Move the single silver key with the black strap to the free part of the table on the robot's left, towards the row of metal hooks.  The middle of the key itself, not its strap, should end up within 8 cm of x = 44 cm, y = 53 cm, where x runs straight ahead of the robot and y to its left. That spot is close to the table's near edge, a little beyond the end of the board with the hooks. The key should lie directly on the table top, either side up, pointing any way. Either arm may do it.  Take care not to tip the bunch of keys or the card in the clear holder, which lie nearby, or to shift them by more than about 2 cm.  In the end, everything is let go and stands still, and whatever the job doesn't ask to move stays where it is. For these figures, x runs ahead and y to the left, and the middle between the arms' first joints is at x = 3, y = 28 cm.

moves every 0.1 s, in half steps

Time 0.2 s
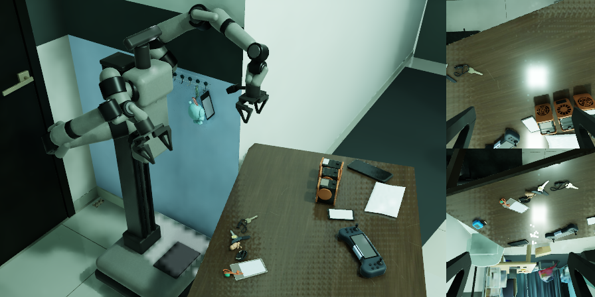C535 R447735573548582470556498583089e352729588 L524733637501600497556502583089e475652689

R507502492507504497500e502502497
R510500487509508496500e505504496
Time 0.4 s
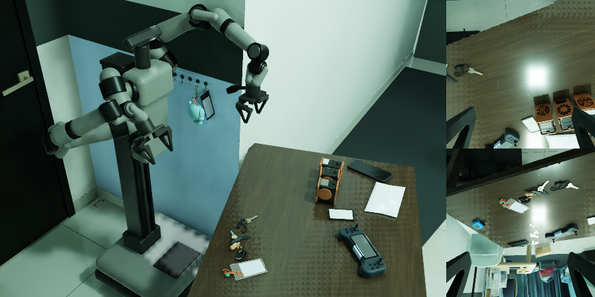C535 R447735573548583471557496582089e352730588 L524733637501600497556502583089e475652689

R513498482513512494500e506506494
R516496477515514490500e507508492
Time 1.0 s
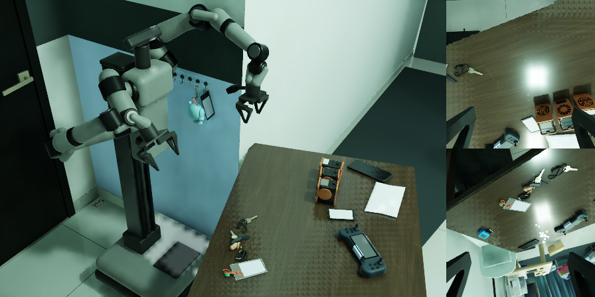C535 R453735564550583478568477570089e356732585 L524733637501600497556502583089e475652689

R530496462524520487500e517512487
R532496461527522486500e518512485
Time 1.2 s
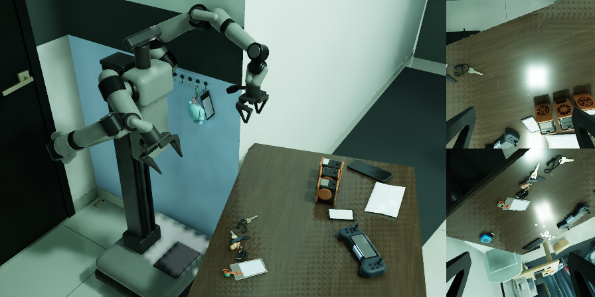C535 R456735561552583482572469562089e357733583 L524733637501600497556502583089e475652689

R535496460527524486500e521512484
R540498461529524487500e525510482
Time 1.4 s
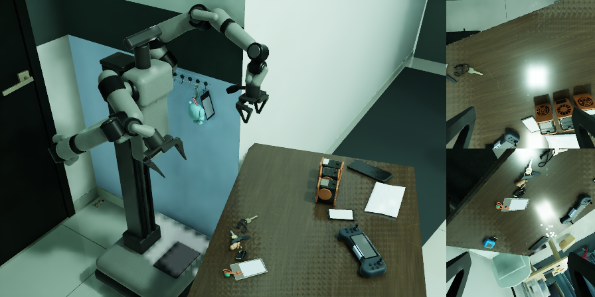C535 R460735557554583486575460552089e360734581 L524733637501600497556502583089e475652689

R544500461530522488500e528510480
R548502463530522488500e531508479
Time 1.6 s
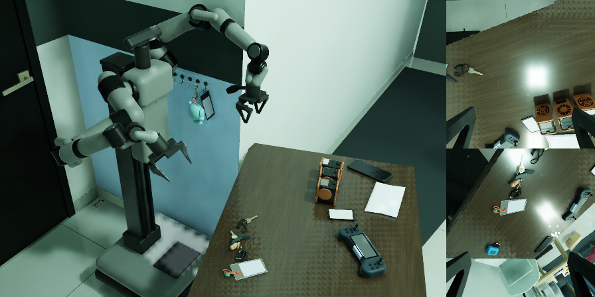C535 R464736553556582491577452541089e363735579 L524733637501600497556502583089e475652689

R551504465529522490500e533508480
R554508472529520490500e536506479
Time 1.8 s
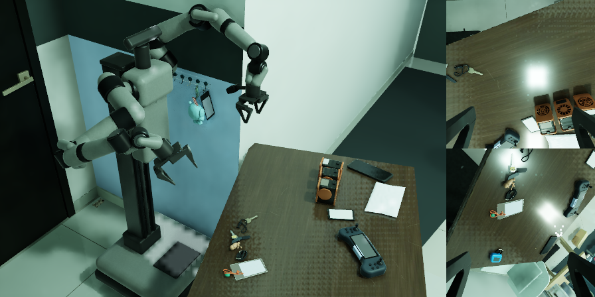C535 R468737551557582495579448533089e365735578 L524733637501600497556502583089e475652689

R558508476530520492500e537506480
R562512481531520495500e540502480
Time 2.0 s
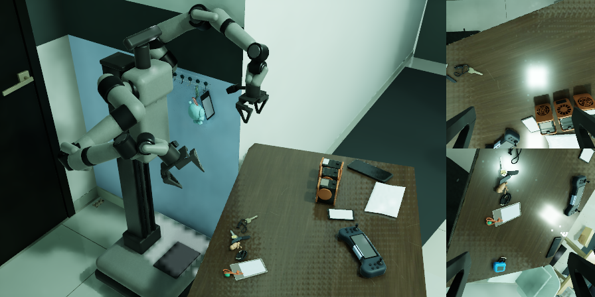C535 R475740548558581501580442518089e370736575 L524733637501600497556502583089e475652689

R564514490528518496500e543500479
R568514496527516498500e542498481
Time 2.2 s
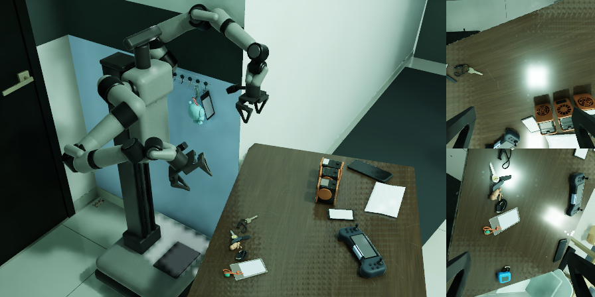C535 R482743548559581506580441507089e374736573 L524733637501600497556502583089e475652689

R569520506525516501500e546496481
R570520511524516503500e546492481
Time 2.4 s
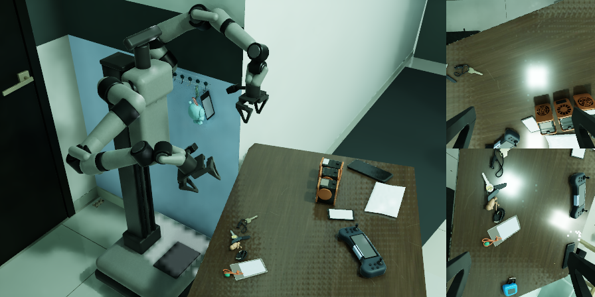C535 R489746549558581511582442497089e379735571 L524733637501600497556502583089e475652689

R570522523521512503500e548488482
R567526528518512509500e549486485
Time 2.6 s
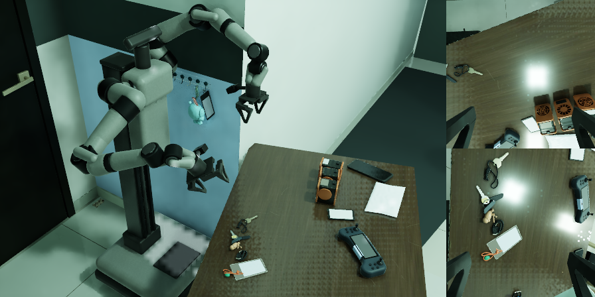C535 R495750552555582515583446489089e383734569 L524733637501600497556502583089e475652689

R563526535514510511500e550484486
R560526540512510512500e549480487
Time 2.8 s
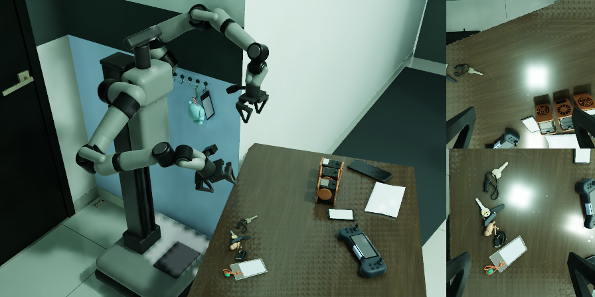C535 R501754556552584518586451484089e388732568 L524733637501600497556502583089e475652689

R554528546507510511500e546478490
R547530549504508512500e545476492
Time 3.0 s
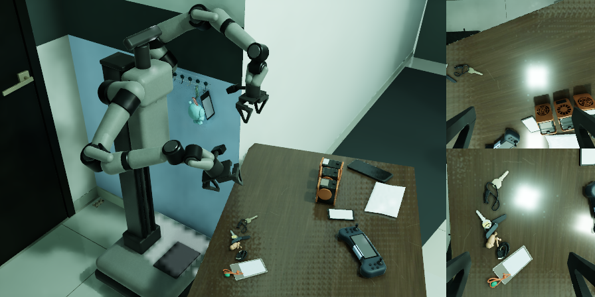C535 R506758562547586519588456480089e393730567 L524733637501600497556502583089e475652689

R540532550501506514500e545472494
R531534549497506517500e545470494
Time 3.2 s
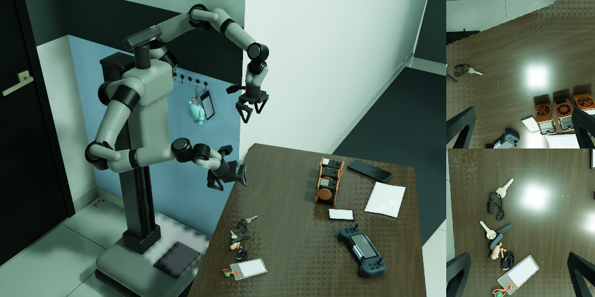C535 R509763567542589519590462478089e397727566 L524733637501600497556502583089e475652689

R525532548494506515500e541470497
R518532544491506515500e540468498
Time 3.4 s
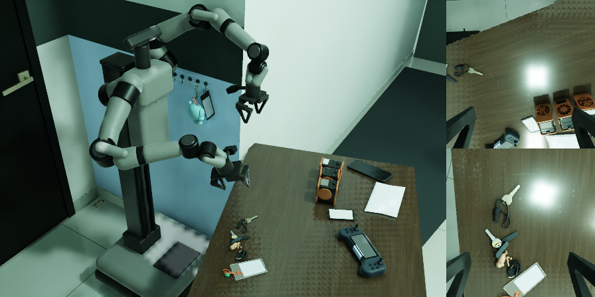C535 R510767572536592516592468477089e401724566 L524733637501600497556502583089e475652689

R510534538488504516500e537468501
R503532534485504514500e534468502
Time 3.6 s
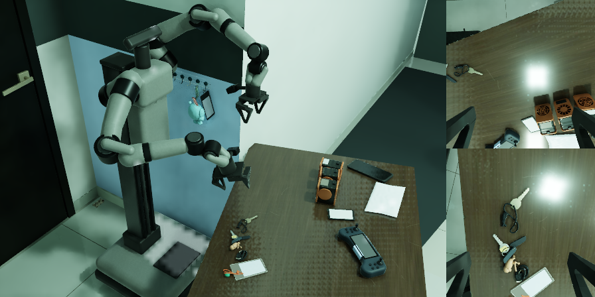C535 R510771577530595512594473478089e404721566 L524733637501600497556502583089e475652689

R498530527484504511500e530468504
R493528519481504512500e527468505
